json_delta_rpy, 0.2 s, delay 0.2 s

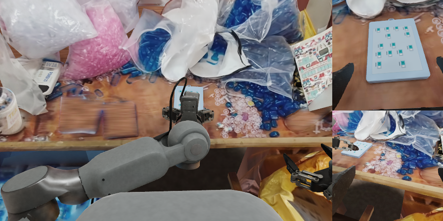R 424 -329 171, 93 26 -28, 27 -96 1, 100. L 653 -72 41, 78 -6 -62, -8 -100 0, 100. Camera 7 12 864, 61 -2 -79, -1 -100 1

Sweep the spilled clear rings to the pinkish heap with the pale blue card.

{"left": {"position": {"x": -11.5, "y": 5.9, "z": 19.8}, "rotation": {"roll": 0.0, "pitch": -0.1, "yaw": 0.0}, "grip": 1.00}}
